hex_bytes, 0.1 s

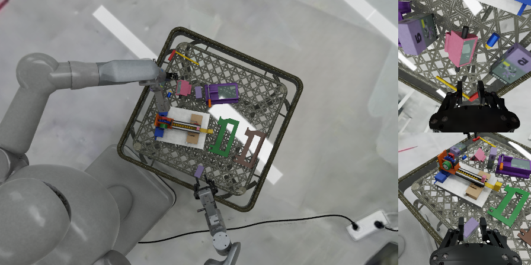R 10 1308 -48, -26 51 82, 95 -2 32, 25. L -114 1397 366, 27 95 16, -96 28 -6, 24. Camera 1491, 0 99 10, 100 0 0

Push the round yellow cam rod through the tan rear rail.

80A7F180280280D80BA6679A8308337E07AE8C6A4B
